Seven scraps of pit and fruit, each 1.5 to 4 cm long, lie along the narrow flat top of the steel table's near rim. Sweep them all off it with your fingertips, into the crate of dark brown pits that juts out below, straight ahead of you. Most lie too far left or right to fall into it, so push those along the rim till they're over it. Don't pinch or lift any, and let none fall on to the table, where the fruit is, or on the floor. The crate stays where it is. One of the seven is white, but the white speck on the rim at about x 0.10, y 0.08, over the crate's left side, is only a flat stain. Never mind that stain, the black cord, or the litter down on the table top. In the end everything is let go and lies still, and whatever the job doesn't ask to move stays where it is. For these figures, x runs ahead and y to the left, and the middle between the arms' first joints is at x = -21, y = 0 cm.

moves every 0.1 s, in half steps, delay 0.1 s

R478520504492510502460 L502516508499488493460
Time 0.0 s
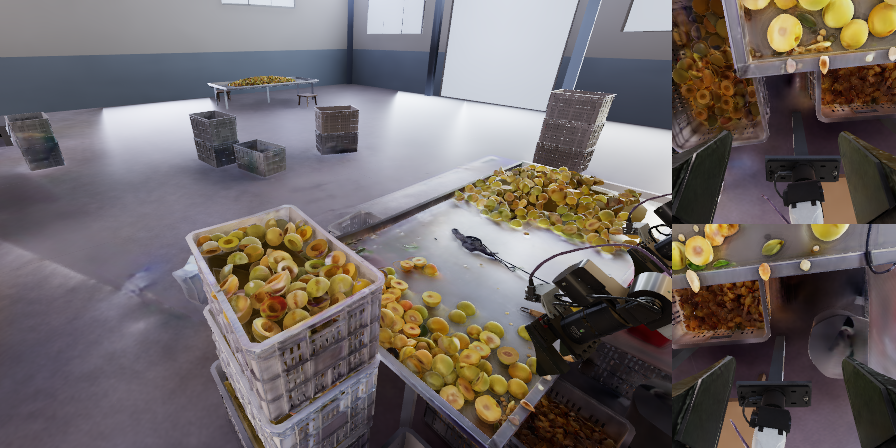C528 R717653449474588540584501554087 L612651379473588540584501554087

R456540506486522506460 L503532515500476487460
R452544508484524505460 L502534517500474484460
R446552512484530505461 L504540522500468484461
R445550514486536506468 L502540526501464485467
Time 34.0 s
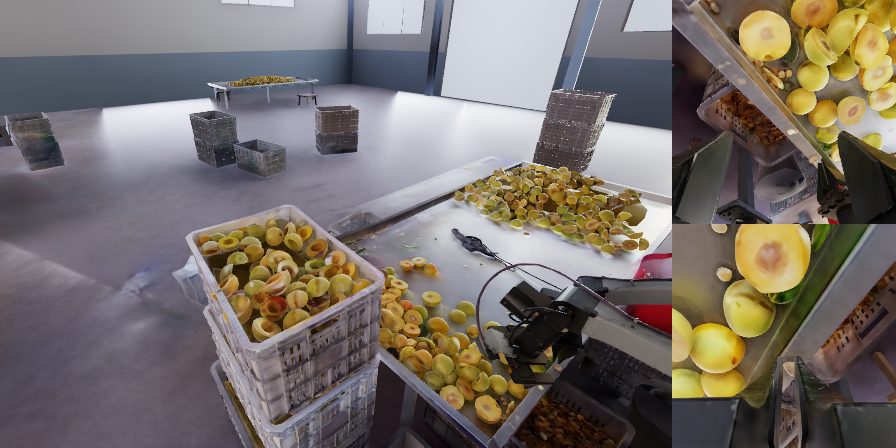C528 R663713429508598517591500458010 L607679394475595517490480597086

R490506467498482495500
R486502454498470495500
R484500441498458495500
R486498438499450493500
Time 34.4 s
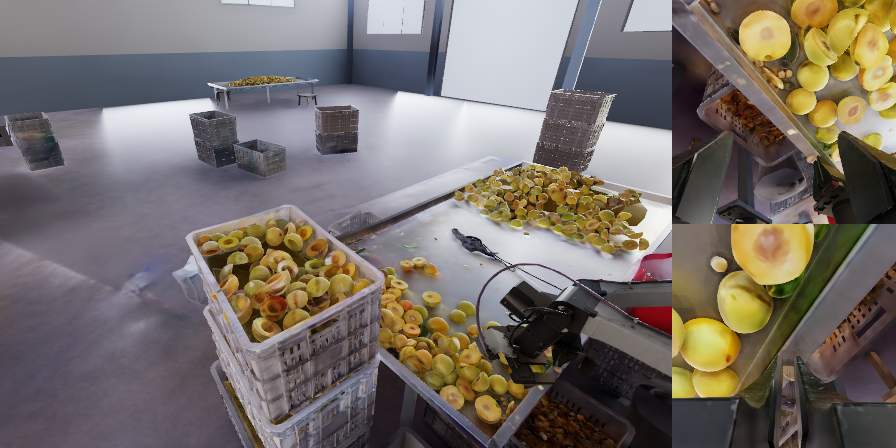C528 R661714424508598517594498465010 L607679394475595517490480597086

R488476450502456501500
R490454463505464507500
R499428490509478516500
R505402512512490525500
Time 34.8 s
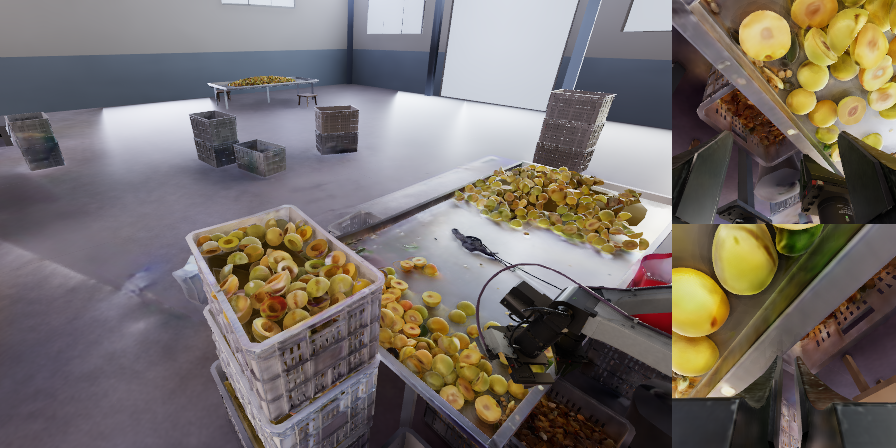C528 R659713418506598518598498480010 L607679394475595517490480597086

R505408516512494525500
R519424535508498518500
R535446553504500509500
R545452568502502505500
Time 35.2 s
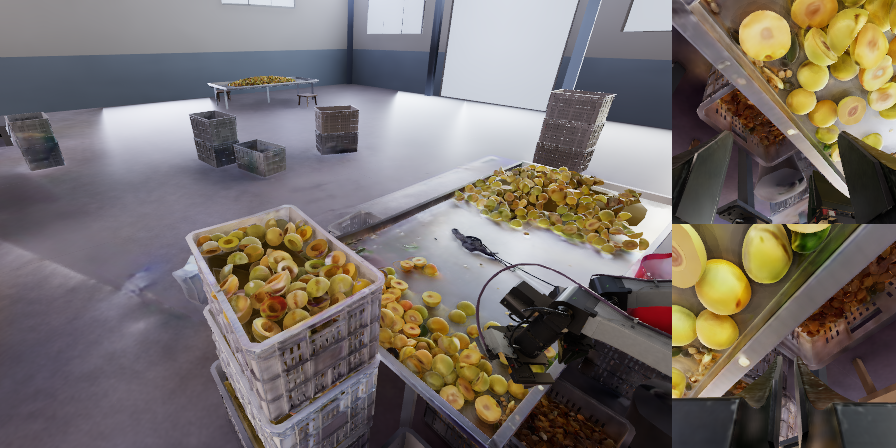C528 R660703422497597522597508479010 L607679394475595517490480597086

R550446568502500505500
R552436560502498508500
R556432553502496508500
R561432547503496506500
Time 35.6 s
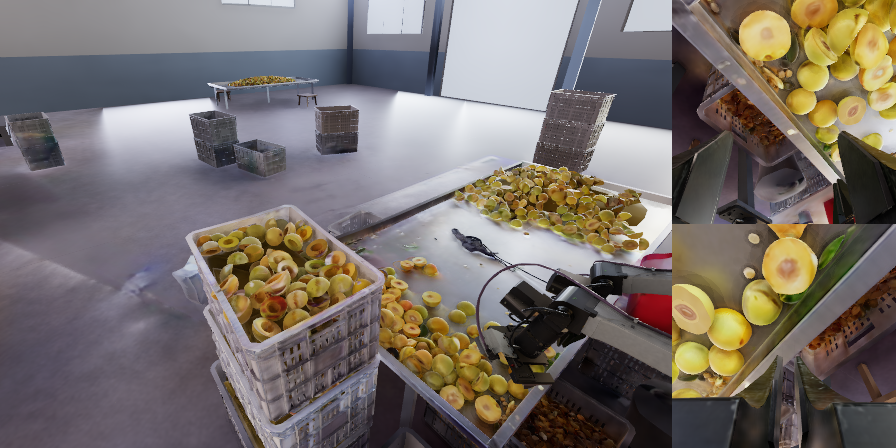C528 R667701436497597523596509472010 L607679394475595517490480597086

R564434546503496506500
R566436542502496505500
R570436538502496505500
R571436536504496505500
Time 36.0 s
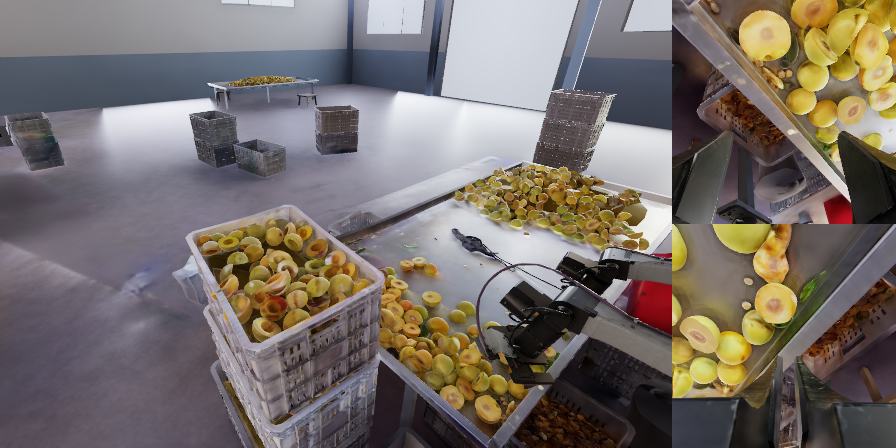C528 R676695447496597523594512467010 L607679394475595517490480597086

R572436530504496505500
R574436526504496505500
R575436525504496505500
R571440520504496505500
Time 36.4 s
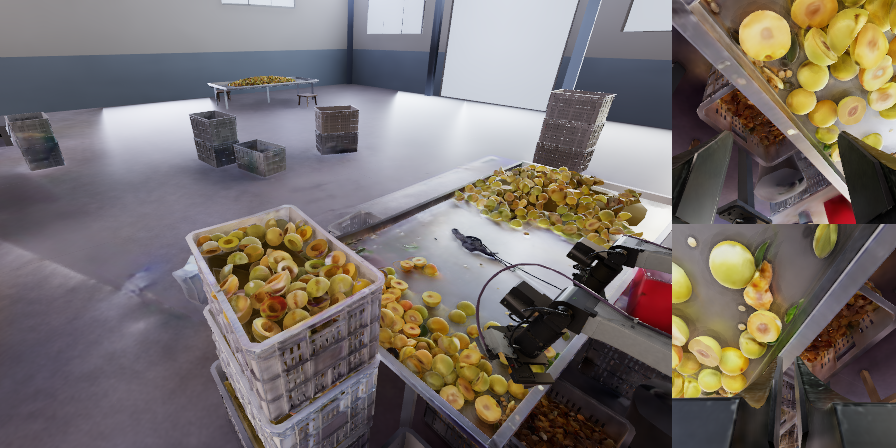C528 R689690456496597525591513462010 L607679394475595517490480597086

R551448507504492505500
R542452498505492503500
R537454495505490503500
R537454495507492504500
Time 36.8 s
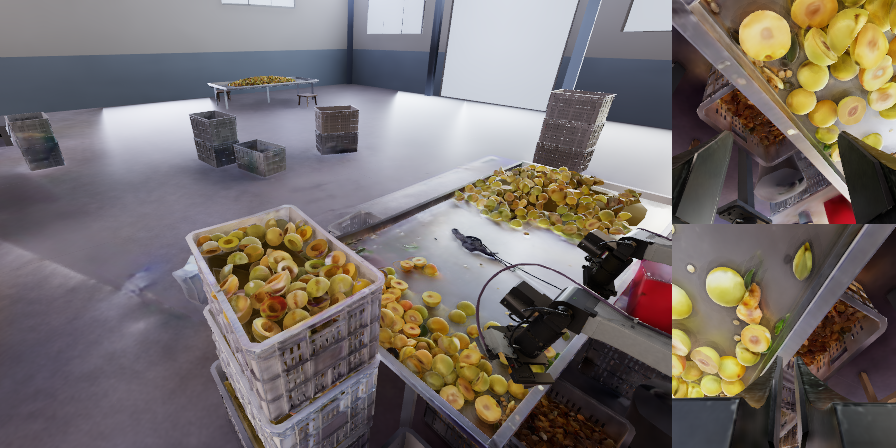C528 R695687460496597525591514460010 L607679394475595517490480597086

R536454497507494504500
R529456493507494504500
R524458490505492503500
R521460491504492505500
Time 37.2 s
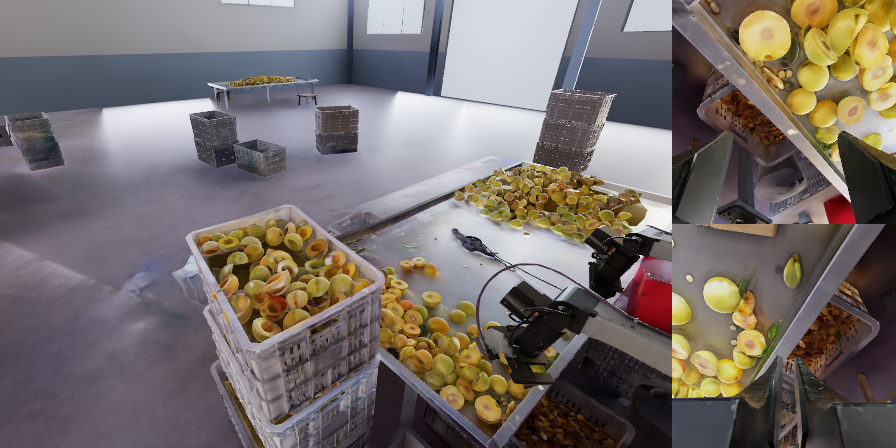C528 R700685462497597526590514459010 L607679394475595517490480597086

R521460491504492505500
R521460491507494504500
R517460489507492504500
R511462488507492504500
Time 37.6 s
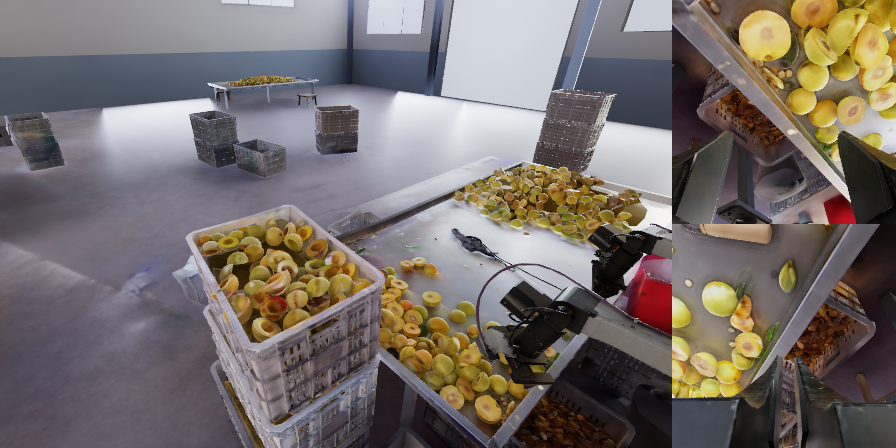C528 R703684463496597526590515458010 L607679394475595517490480597086

R508464486505492503500
R506466485505492503500
R503466486505492503500
R503468486505492503500
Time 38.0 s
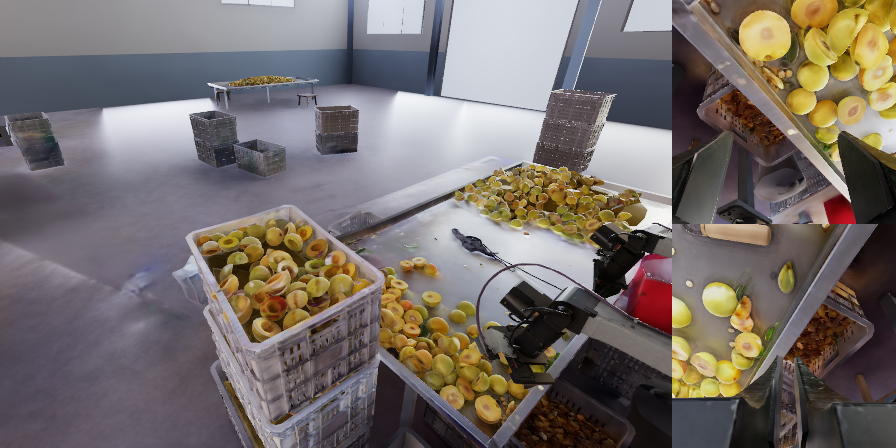C528 R704683463496596526590515458010 L607679394475595517490480597086

R503468486505492503500
R503472486505494503500
R503480490504496502500
R500492496
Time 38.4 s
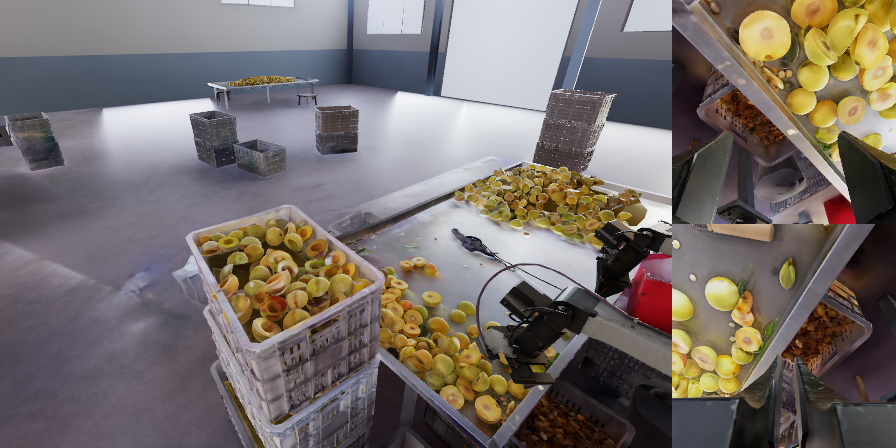C528 R704680462494596528590517461010 L607679394475595517490480597086

hold
R499506502
R499506502
R499506502
R499506502
R499506502
R499506502
R499506502
R499506502
R499506502
R499506502
R499506502
R500506500
R500506500
R500504500
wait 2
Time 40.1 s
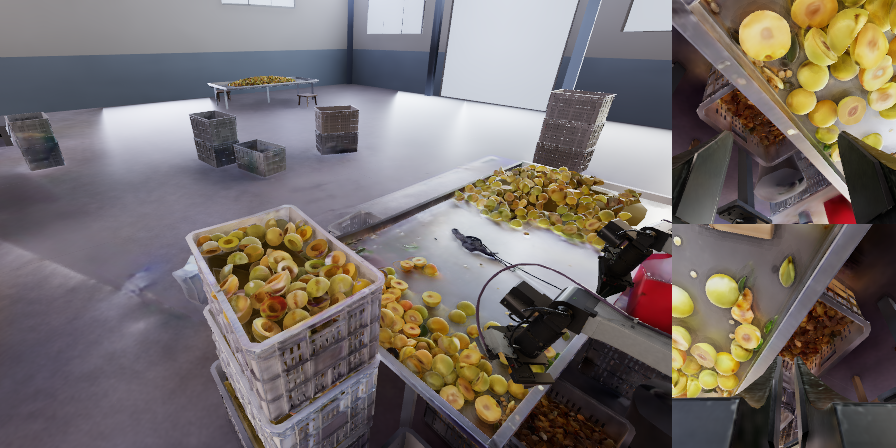C528 R704679461494596528591517462010 L607679394475595517490480597086

hold
hold
R500500500500500500540
R500500500500500500540
R500500500500500500540
